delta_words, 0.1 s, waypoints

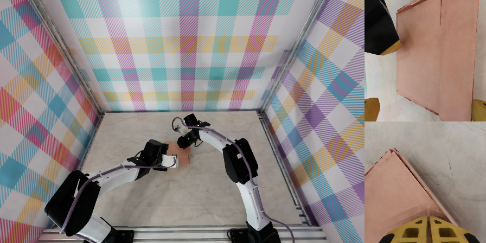R -19 805 501, -52 84 15, 67 29 68, 0. L -89 769 410, 39 72 58, -6 65 -76, 79. Camera 860, -1 77 64, 100 1 0

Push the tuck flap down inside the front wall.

R right 6 down 8 away 2 tipright 1 L right 1 up 1 near 3 tipaway 0 open 1
